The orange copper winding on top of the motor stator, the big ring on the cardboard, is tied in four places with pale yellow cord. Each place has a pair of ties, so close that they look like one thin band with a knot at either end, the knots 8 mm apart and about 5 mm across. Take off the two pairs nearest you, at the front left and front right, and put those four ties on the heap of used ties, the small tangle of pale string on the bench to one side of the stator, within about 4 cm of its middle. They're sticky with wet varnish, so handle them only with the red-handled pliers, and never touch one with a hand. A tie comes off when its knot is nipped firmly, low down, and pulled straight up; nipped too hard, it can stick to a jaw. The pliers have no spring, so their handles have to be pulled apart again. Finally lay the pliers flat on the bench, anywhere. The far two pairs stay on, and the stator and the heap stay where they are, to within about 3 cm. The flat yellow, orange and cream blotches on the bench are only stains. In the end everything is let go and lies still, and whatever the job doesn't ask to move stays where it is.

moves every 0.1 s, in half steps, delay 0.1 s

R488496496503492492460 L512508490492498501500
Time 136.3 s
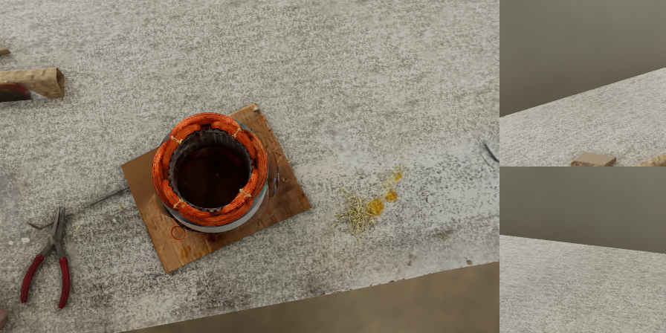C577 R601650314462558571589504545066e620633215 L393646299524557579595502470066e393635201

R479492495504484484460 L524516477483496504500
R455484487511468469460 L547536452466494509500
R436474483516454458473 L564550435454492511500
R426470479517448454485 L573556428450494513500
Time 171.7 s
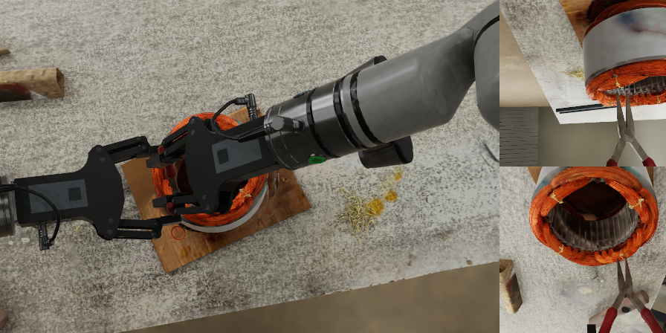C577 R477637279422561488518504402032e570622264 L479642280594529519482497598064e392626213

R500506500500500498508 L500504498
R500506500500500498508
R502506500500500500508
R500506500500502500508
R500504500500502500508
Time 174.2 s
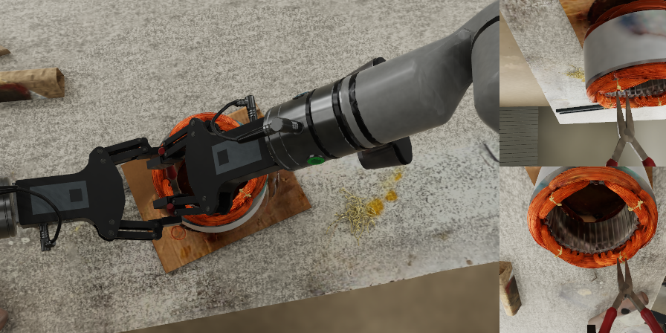C577 R477638279422562487518503402032e570622264 L479643280594529519481497598064e392627213

R500502500500500500508
R502502500500502500508
R500502502500502500496 L500500500500502500504
R499502504
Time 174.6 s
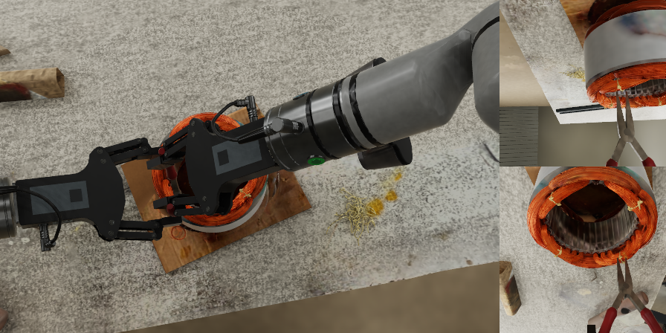C577 R477638279422562487518503402032e570622264 L479642280594529518482497598063e392627213

R500504502
hold
hold
R500502502500500498505
R496502501500500498505 L494502501
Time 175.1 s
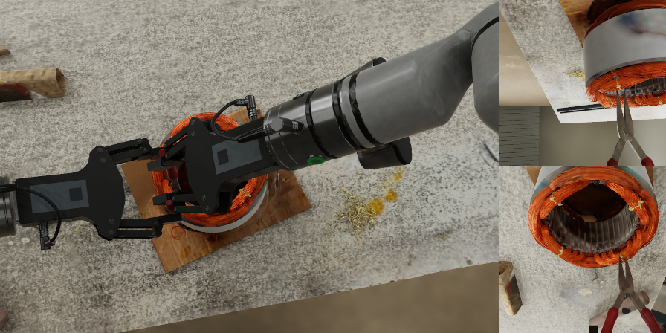C577 R477638279422562488518503402027e570622264 L479642280594529518482497598061e393627213

R492502501 L490502501
R494502501 L494502499
hold
hold
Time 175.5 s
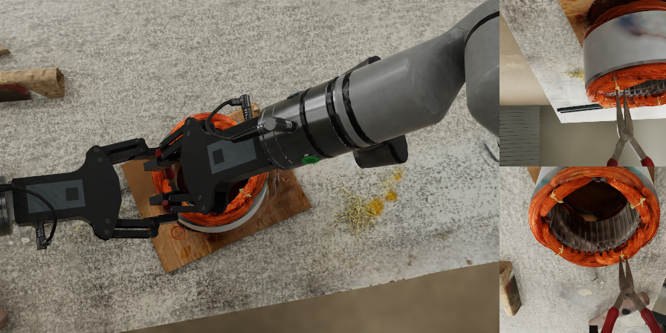C577 R476638279423562487519503402027e569622264 L478642280594529518482497598061e393627213

hold
R498502502 L496500499
R496502499 L494500499
R496502499 L494502499
L496502499
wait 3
R498502502 L496500499
hold
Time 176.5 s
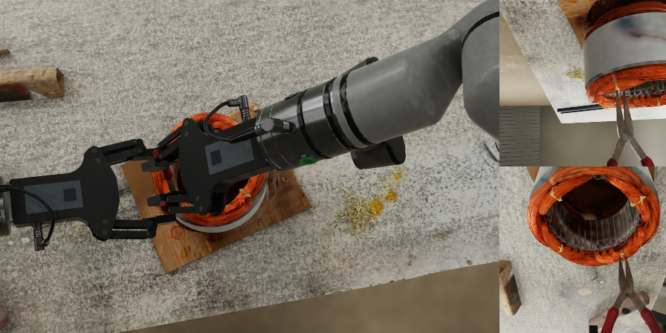C577 R475638279423562487518503402028e569622264 L478642280594529518482497598061e393627213

hold
R500506502 L500506502
R500510502 L500510502
R502510502 L500508500
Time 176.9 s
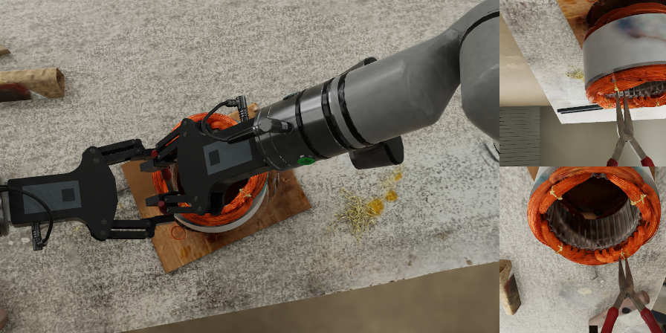C577 R475638279423562487518503402028e569622264 L478643280594529518482496598061e392627213

R500506502 L500504500
R502504502
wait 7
R502500502 L500498500
R500494500 L500494500
R502496500 L502494500
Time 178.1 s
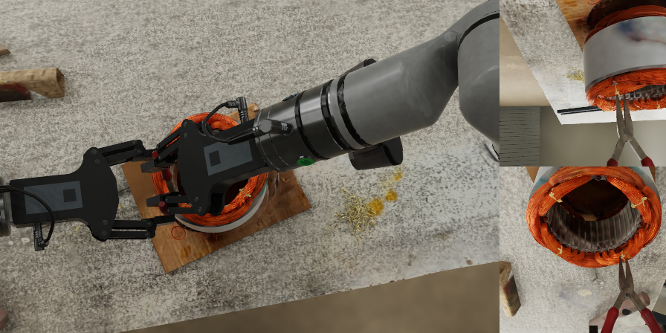C577 R475639279423562487518503402028e569622264 L478643280594529518482497598061e393627213

R504496503 L502494500
R502498502 L502498500
R502500500
R502502500 L500502500
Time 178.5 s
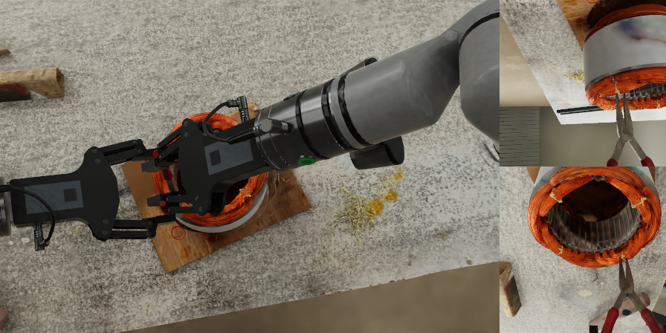C577 R475639279423562488518503402028e569622264 L478643280594529518482497598061e393627213

R502504500
hold
hold
hold
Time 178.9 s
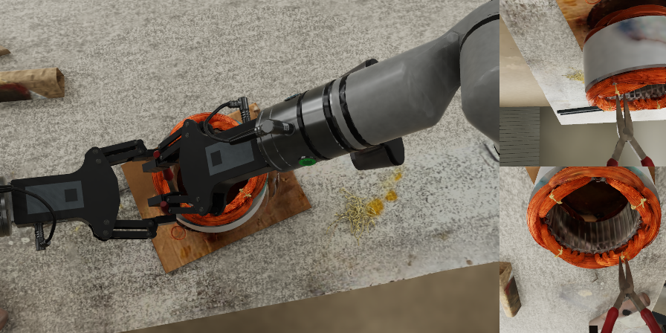C577 R475639279423562488518503402028e569623264 L478643280594529518482497598061e393627213

hold
R500502502500500500495 L500500500500500500490
R500500502500500500495
R500500500500500500495 L500500500500500500471
R500498500500500502495 L500502500500500500473
R498498500500500502495 L500502500500500500474
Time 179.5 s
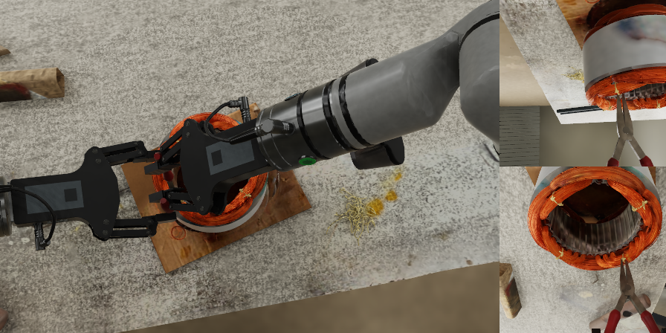C577 R475640279423562488518503402021e569623264 L478643280594529518482496598057e393627213

R498496498 L500502500500500500474
R497496495 L500502500500498500474
R499496496
R499496496
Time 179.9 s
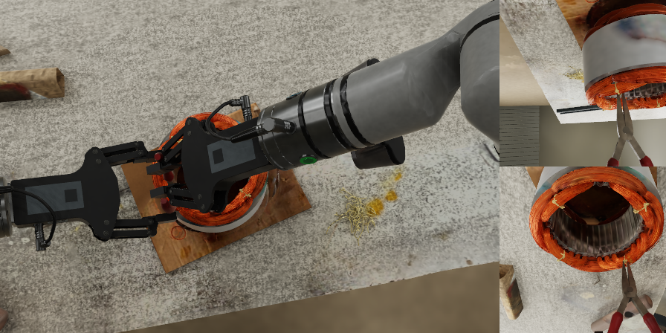C577 R475640280423562488518503402017e570623264 L478643280594528518482496598057e393627213

R499498496
hold
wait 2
R500498498 L500498500
R500496500 L500496500
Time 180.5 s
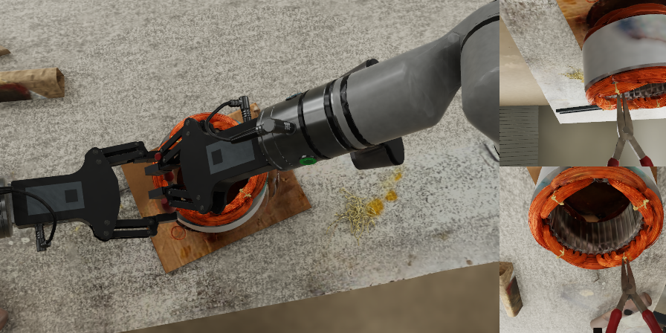C577 R475639279422562488518503402017e570623264 L478643280594528519482496598057e393627212

R500494500 L498494500
R500492500 L498492500
R502490500500500498500 L500488500
R502490502501500496500 L500484500
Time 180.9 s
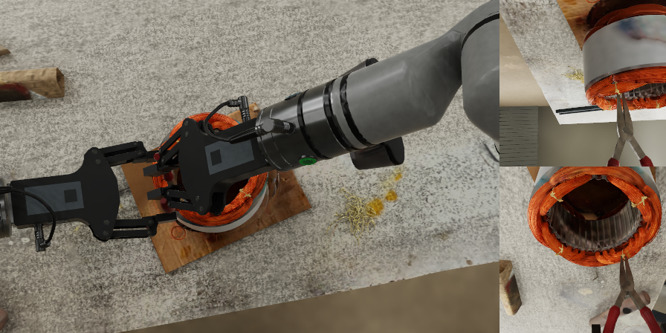C577 R475638279422562488518503402017e569622264 L478643280594529519481497598057e392627212

R500486502501500494500 L500478500
R500484502501500492500 L502472500
R500480500503500492500 L504464501
R500476500503500492500 L504458503
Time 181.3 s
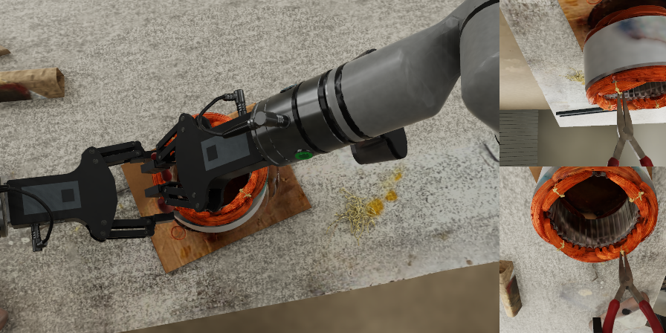C577 R475635279425565488518503402017e567618265 L478642280593530518481497598057e392626213

R500486500 L502468502
R499496504 L497492506
R501500504 L497496506
R501500504 L499496508
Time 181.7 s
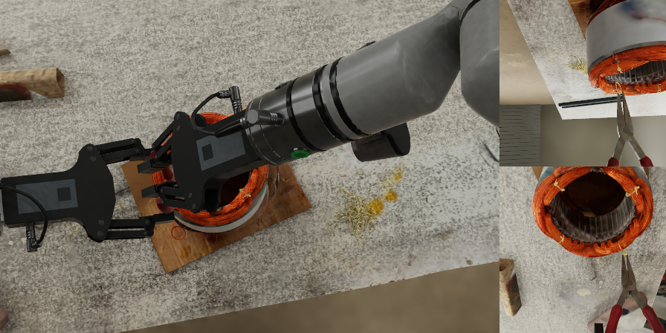C577 R475633279426567488519503402017e566614266 L478637279594529518482497598057e392624213

R501500504 L499496508
R501502504 L497496508
R501502504 L497496506
L499498504
L499498504
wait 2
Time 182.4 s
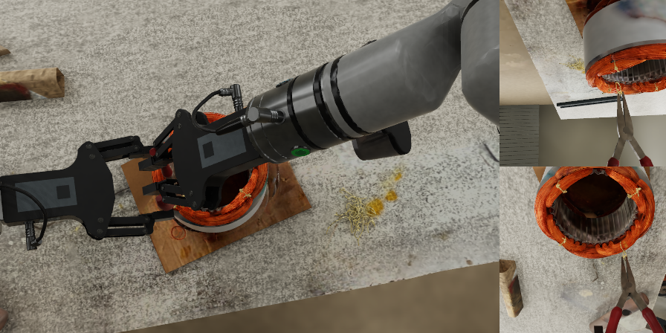C577 R475633279427567488518503402017e567614266 L478637280594529518482497598057e392624213

R518498501500504502511 L518496501500504502490
R538494500499506506511 L536494501499506506490
R581492502500510512507 L579494499500512512490
R613494504500514516500 L611496498500516516490
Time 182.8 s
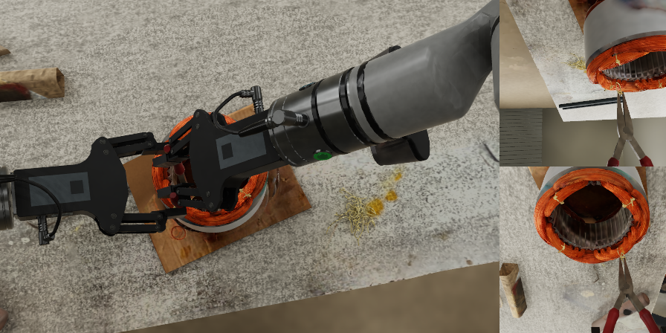C577 R481632279424565491515504401023e572617264 L484636280594532516484497599057e393622218

R631502505499518520500 L629502501501520520490
R635510505497520520500 L634510499503520521490
R635520503497520520500 L634520499503520521490
R633526503497520520500 L634526499501520520490
